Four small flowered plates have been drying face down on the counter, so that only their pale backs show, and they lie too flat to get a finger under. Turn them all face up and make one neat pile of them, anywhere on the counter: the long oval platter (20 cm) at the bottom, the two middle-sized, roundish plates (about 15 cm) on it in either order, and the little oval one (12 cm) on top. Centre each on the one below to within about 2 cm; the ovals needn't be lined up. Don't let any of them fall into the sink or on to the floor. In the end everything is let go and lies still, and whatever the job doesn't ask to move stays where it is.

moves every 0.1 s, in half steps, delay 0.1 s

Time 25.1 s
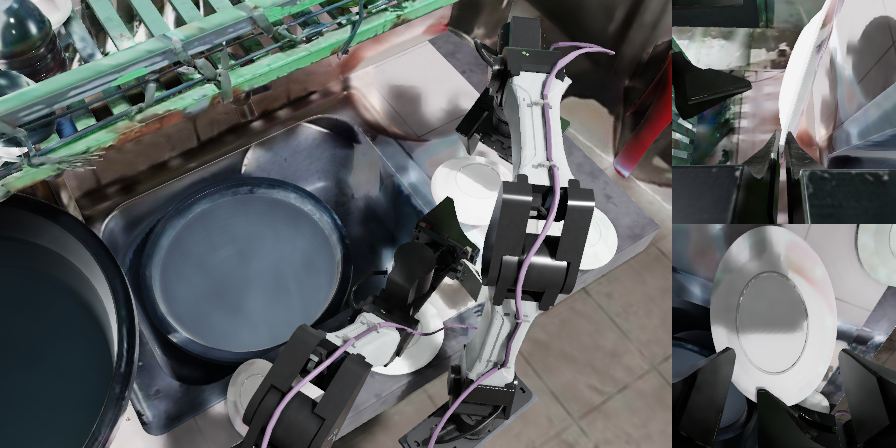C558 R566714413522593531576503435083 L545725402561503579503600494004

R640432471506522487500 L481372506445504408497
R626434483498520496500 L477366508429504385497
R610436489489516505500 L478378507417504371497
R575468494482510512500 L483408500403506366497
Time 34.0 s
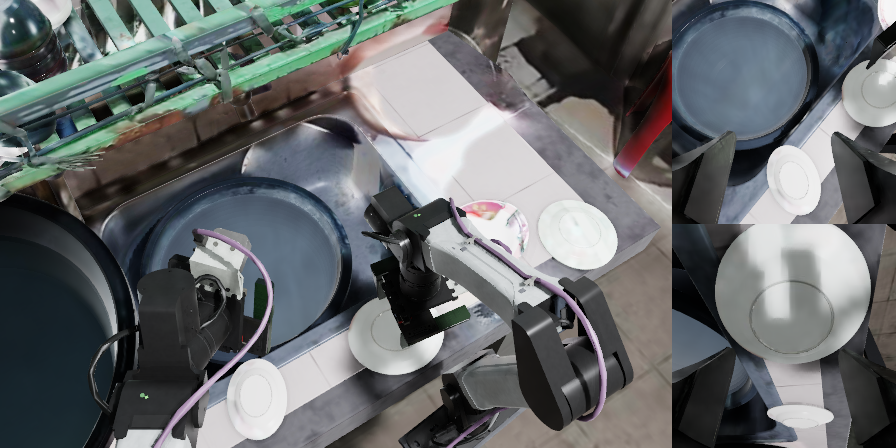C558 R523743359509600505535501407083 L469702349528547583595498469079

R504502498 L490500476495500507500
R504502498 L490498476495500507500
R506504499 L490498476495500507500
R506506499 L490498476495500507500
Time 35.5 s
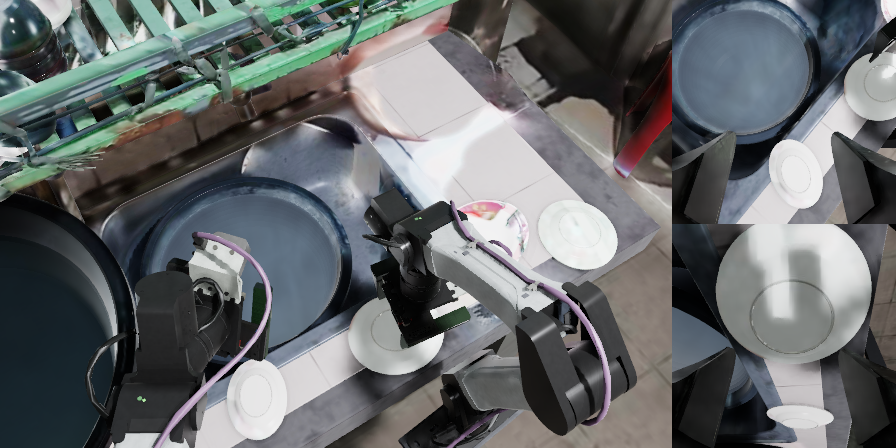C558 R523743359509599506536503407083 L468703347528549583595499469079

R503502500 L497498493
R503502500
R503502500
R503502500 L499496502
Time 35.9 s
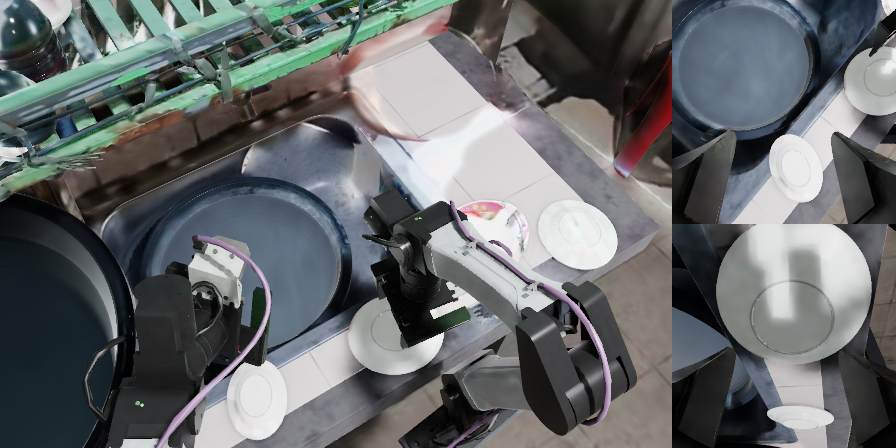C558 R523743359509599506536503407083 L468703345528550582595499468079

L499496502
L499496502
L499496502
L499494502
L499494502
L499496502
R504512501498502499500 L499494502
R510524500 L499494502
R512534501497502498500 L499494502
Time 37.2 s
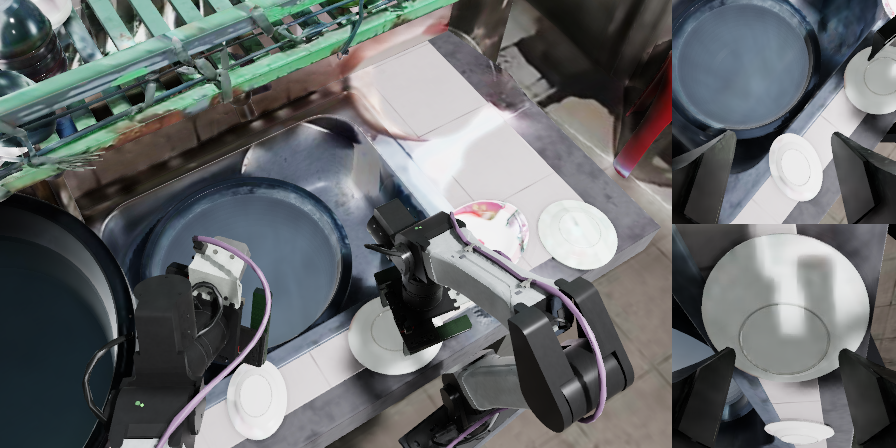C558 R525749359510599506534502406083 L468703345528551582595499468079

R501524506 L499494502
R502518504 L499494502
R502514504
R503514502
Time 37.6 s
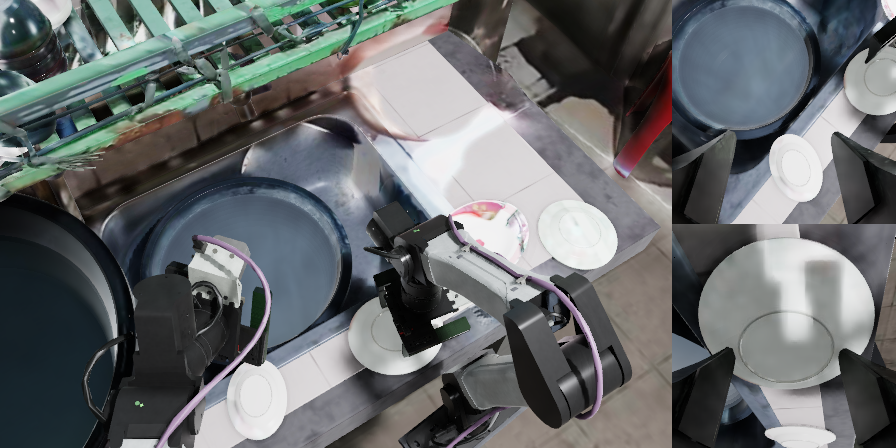C558 R525750359510599506534502406083 L468702345528550582595500468079

R504514501
R504514501
R504514501
R504514501
R504514501496500499493
R504514501497500498493
R504512501497500498494
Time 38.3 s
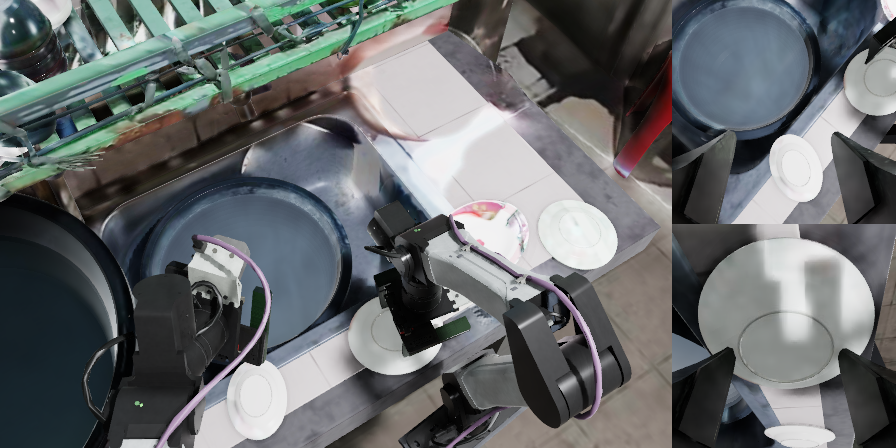C558 R525750358509599505535501406080 L468702345528550582595500468079

R503512502
R503512502
R503512502
R503512502500500497492
R503512502500500497492
R505510503500500497493
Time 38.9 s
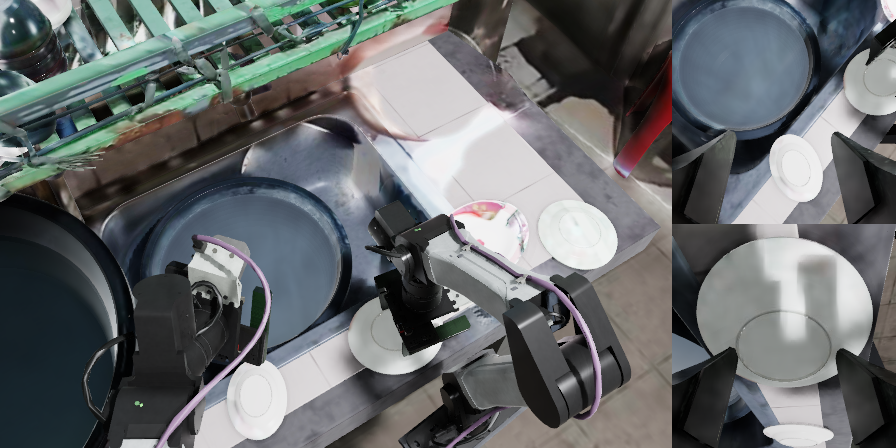C558 R525750358509599505535501406078 L468702345528550582595500468079

R505512503498500496495
R505512503498500496495
R505512503498500496495
R505510503500500497490
R505510503
R505508503500502497492
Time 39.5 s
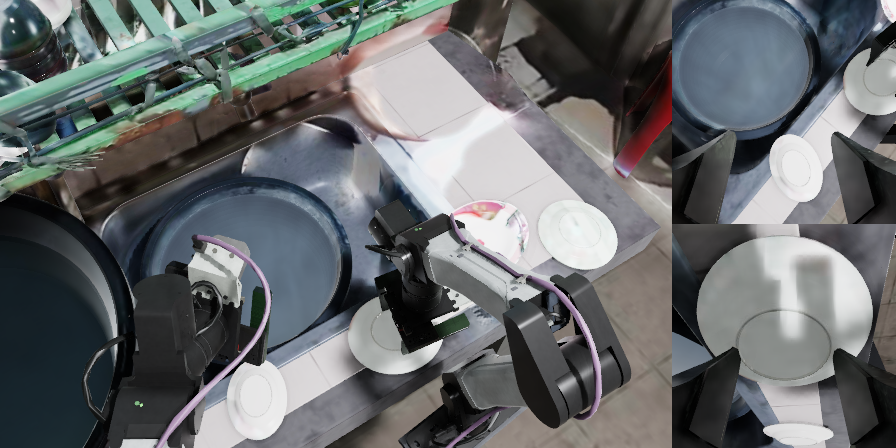C558 R524750358509600505535501406072 L468702345528550582595500468079

R506510502498502496495
R506510502
R506510502
R506510502498502496490
R506510502
R506510502
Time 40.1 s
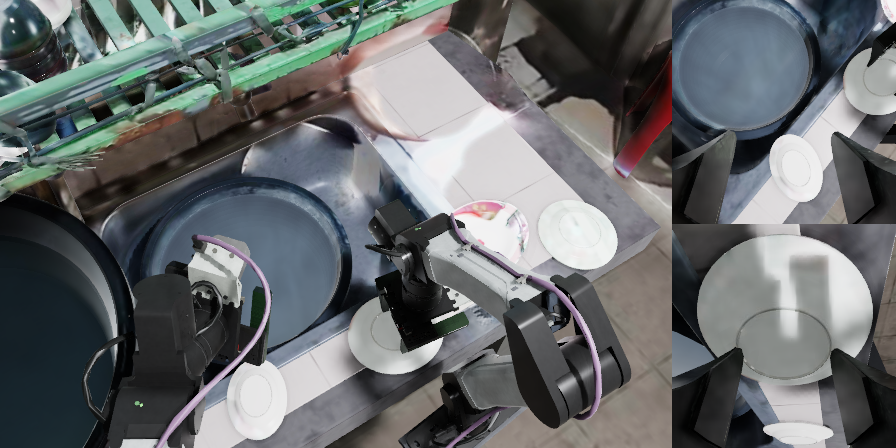C558 R524750358508600505535501406070 L468702345528550582595500468079

R506512502499502494492
R506512502499502494492
R507512500499502494493
R506512502499502494487
R507512500
R507512500
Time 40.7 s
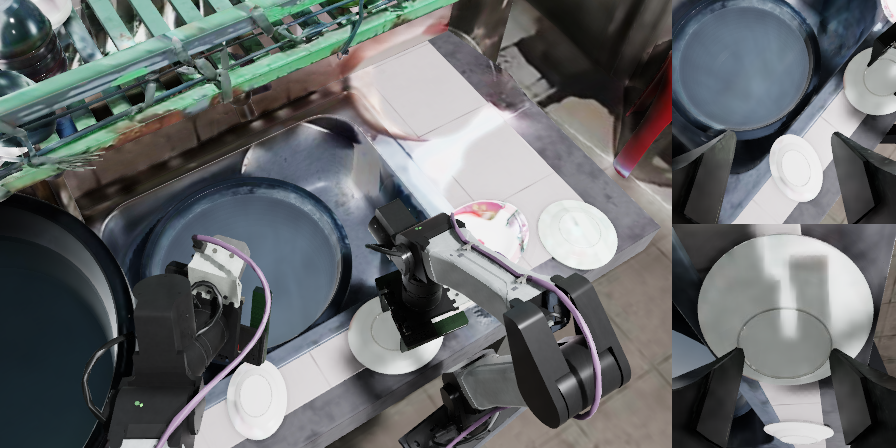C558 R524750359508600505535501406068 L468702345528550582595500468079

R507512500499502494489
R507514500499502494489
R507514500498502496489
R507496500 L509504511504504505500
R506478499499500494490 L519506521507508507500
R508458503499498494490 L544512548517518517500
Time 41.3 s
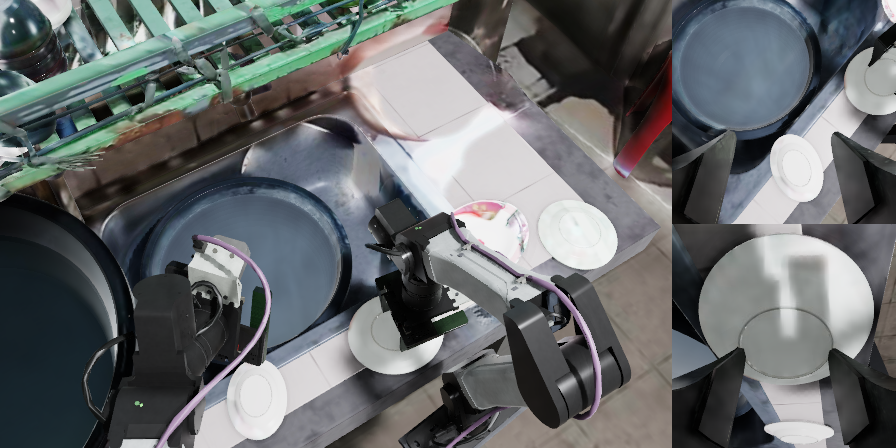C558 R524749359508600505535502406067 L468702346527550582595501468079

R510438507499496494490 L570520574527528524500
R526418523500484497490 L594530600537536531500
R542408534500472497490 L605534615545540537500
R569412555497454498490 L609536623553542539500
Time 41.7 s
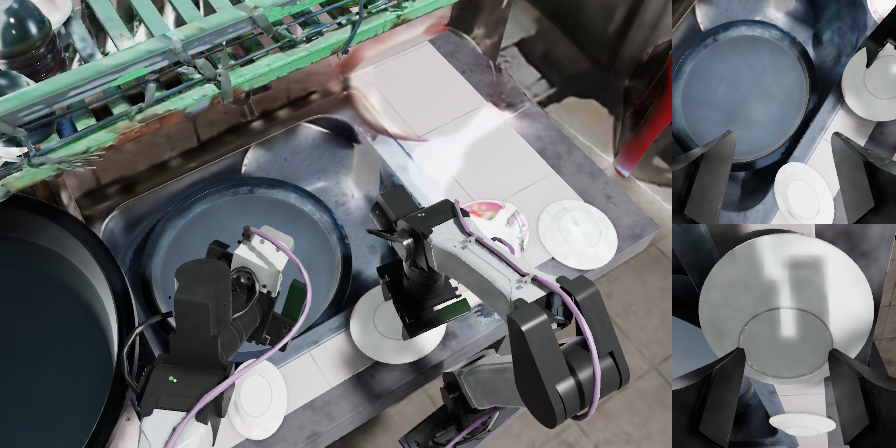C558 R526743363509599507536503407067 L479705355535545582588515454079

R584418568494436498490 L613532625559542541500
R592428581488428499490 L613518625566540539500
R590434587486420502490 L617500629573540539500
R577440596487426508490 L623488628583540541500
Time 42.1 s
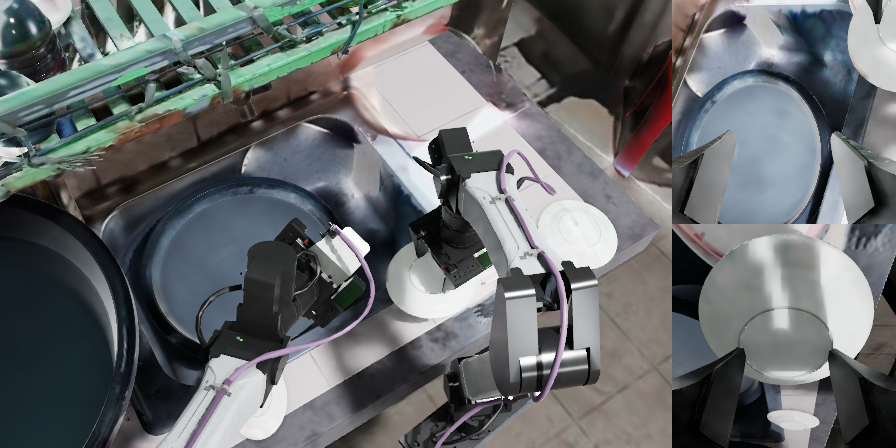C558 R541732378510599509553502415067 L496717372546538580569541441079

R567442603486434512490 L627490618590538546500
R552452610485448514490 L632506597597536556500
R543460616487460515490 L635516582602532564500
R531468605487474515490 L630512562601522566500
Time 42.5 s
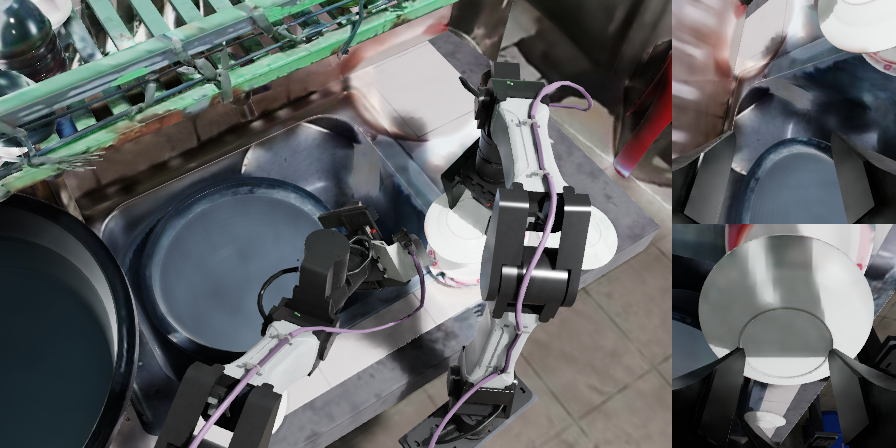C558 R556726402508599507573499432067 L518724392558519579537580453079

R522472591487482515490 L624504546599516564500
R510476558487488515490 L604488522584508551500
R503478531486492512490 L587482508567502540500
R493482500486494512490 L557484499547498528500
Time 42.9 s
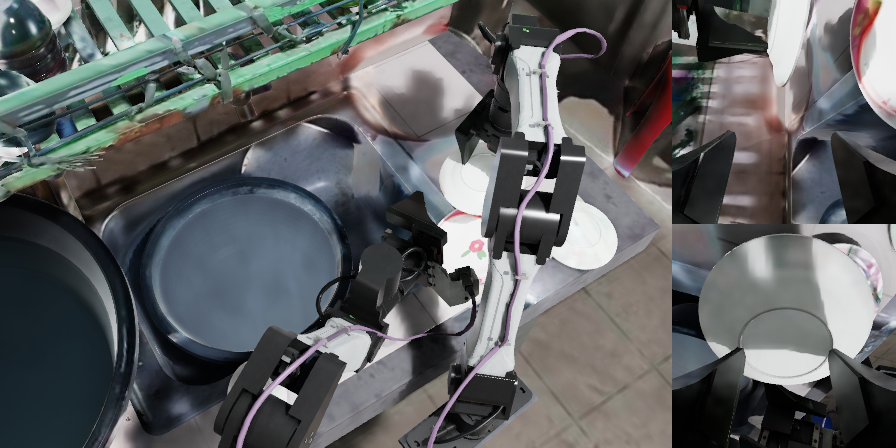C558 R561724418506600506577499436067 L536727398562507578510598482079

R489484485488496511490 L541492497531496519500
R487486481489496512490 L519506497518496510500
R487488484492496511490 L508518499508498506500
R488488489495496511490 L505526496
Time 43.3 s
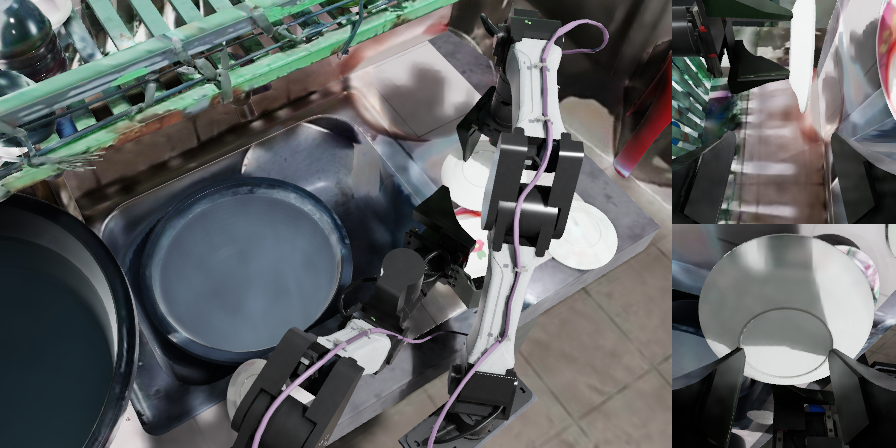C558 R562724418505600503578498437067 L542722398562501579500600499079

R489488492495498511490 L505528496
R489488492495498511490 L505528496
R489488492495498511490 L505530496
R489490492496498509490 L505530496
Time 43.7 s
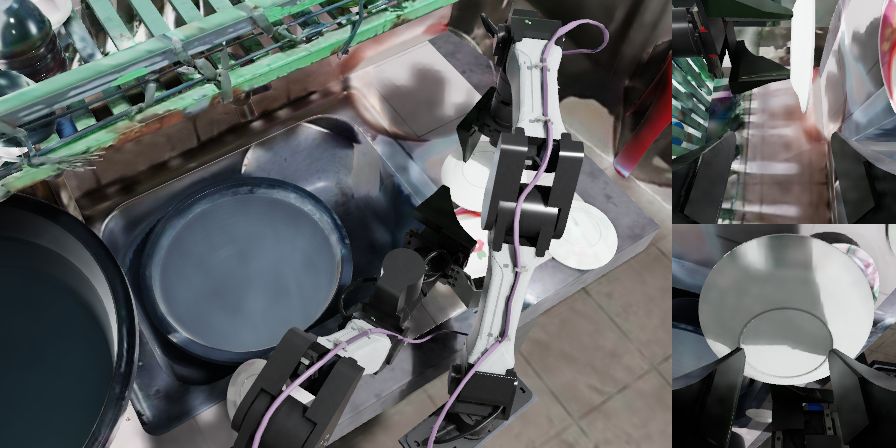C558 R562724418505600503578498437067 L542722398562501579500600499079

R489490492496498509490 L505526496
R489490492496498509490 L505518496
R489490492496498509490 L505516496
R489490492496498509490 L505516496
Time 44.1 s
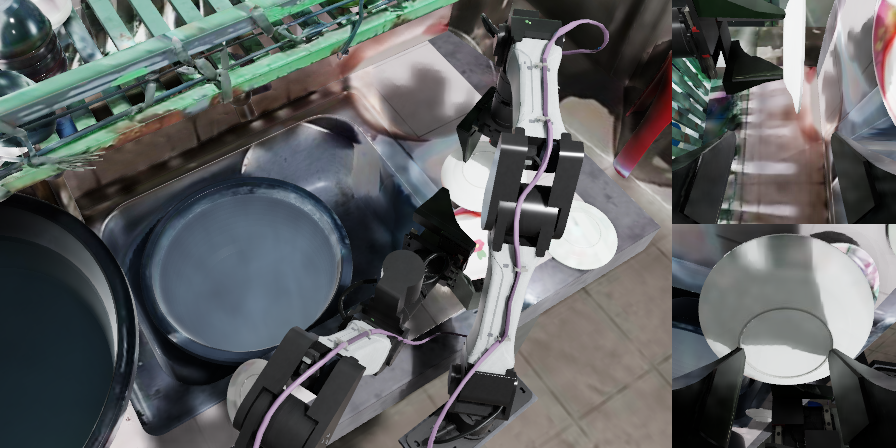C558 R561724418504600503578498437067 L542723398562502579499600499079

R490490493496498509490 L505516496
R493492495495498507490 L505516496
R497498498 L505516496
R498500496 L505516496
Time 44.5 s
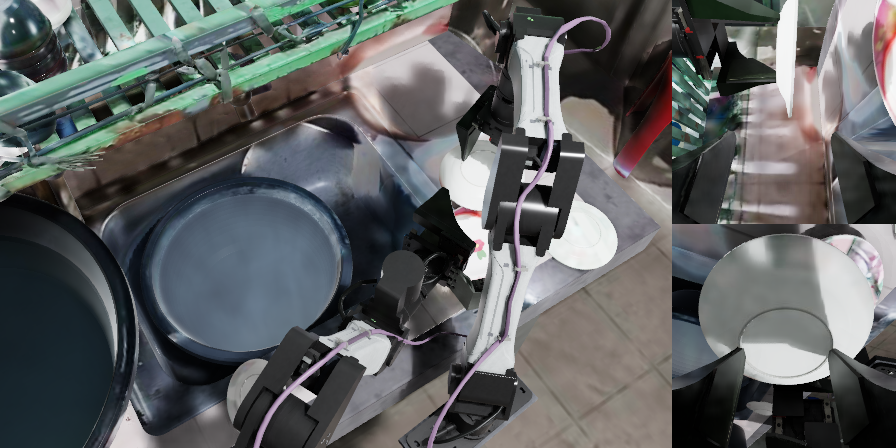C558 R561722418501600502578500438067 L542724398562501579499600499079

R498502496 L505510496
L505502496
L502498497
hold
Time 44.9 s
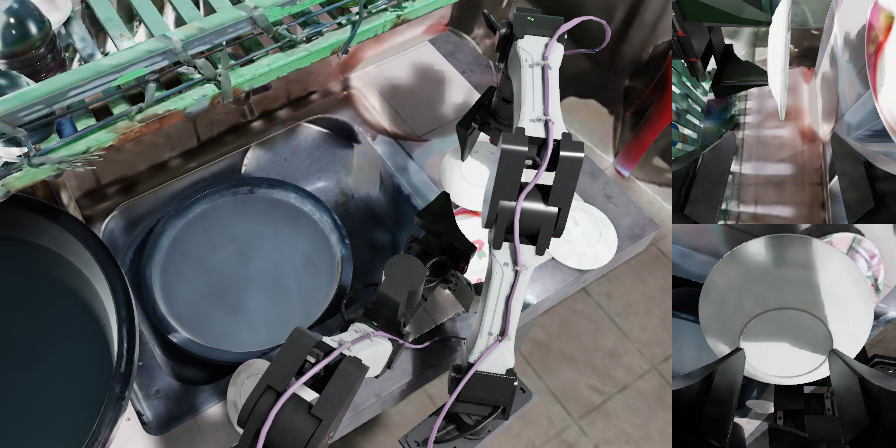C558 R560722417501600501579500438067 L542725398562501579500600499079

hold
hold
hold
hold
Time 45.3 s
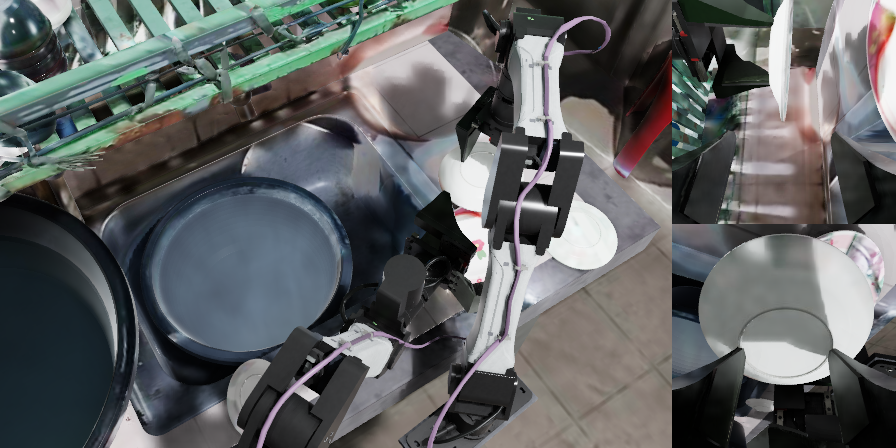C558 R560722417501600500579500438067 L542725398562501579500600499079

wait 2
L505500503
L509500509
L517498521
L526496533
L530504541
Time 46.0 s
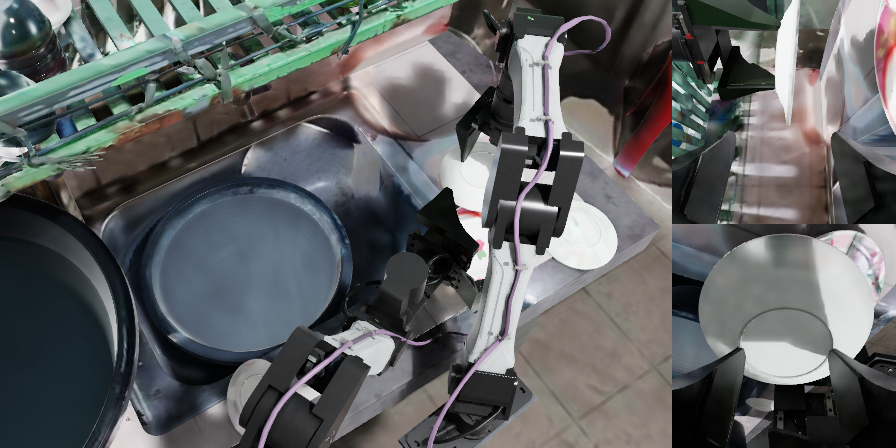C558 R560722417500600500579500438067 L544722401562497579502600502079

L533514540494498505500
L526524533491498506500
L520528524490500508500
L510530514490500508500
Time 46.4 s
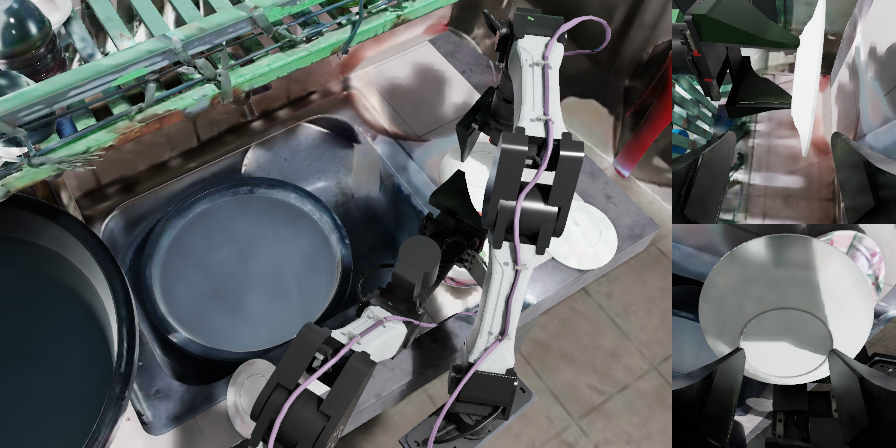C558 R560722417500600500579500438066 L549721406562496579502600504079

L505526511491500506500
L503522507492500504500
L503520507494500505500
L501518506494500505500
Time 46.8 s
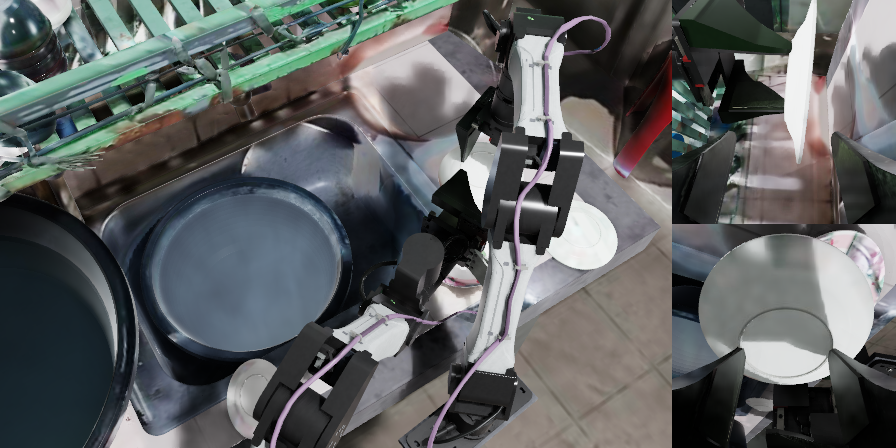C558 R560722417500600500579500438066 L549722406562497579502600502079

L501518506494500505500
L502518504494500505500
L501518506494500505500
L501516506495500504500
L501516506495500504500
L501516506495500504500
L501516506495500504500
L501516506495500504500
L502516504495500504500
L500512503
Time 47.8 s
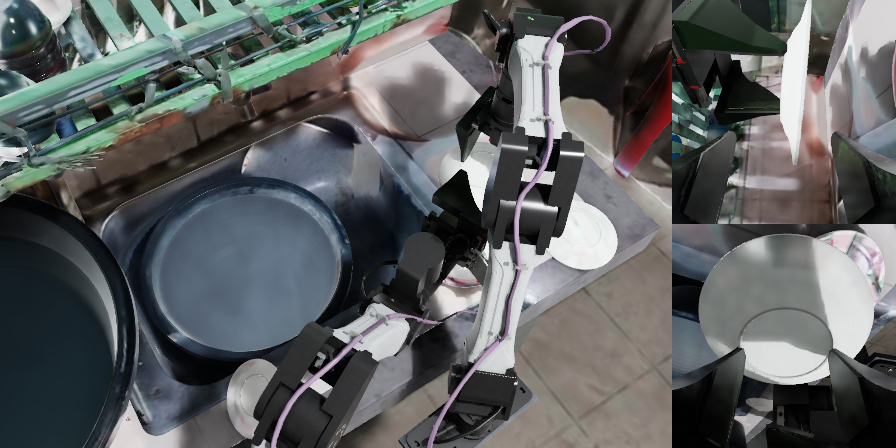C558 R560722417500600500579500438066 L549723407562498579501600501079

L499508502
hold
hold
hold
